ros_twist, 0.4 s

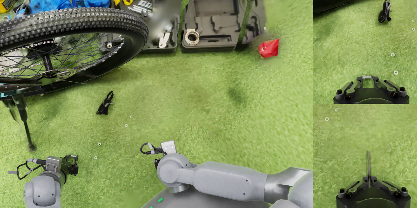R 300 -131 18, 23 -11 -97, -39 -92 1, 4. L 503 127 15, 33 -36 -87, -74 -67 0, 20. Camera 159 18 1390, 23 -17 -96, -60 -80 0

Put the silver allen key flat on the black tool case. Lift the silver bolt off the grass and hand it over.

right_twist: {linear: {x: 0.001, y: 0.001, z: 0.034}, angular: {x: 0.00, y: 0.00, z: 0.00}}
right_gripper: {position: 0.000}
left_twist: {linear: {x: 0.004, y: 0.001, z: 0.036}, angular: {x: 0.00, y: -0.01, z: 0.00}}
left_gripper: {position: 0.012}
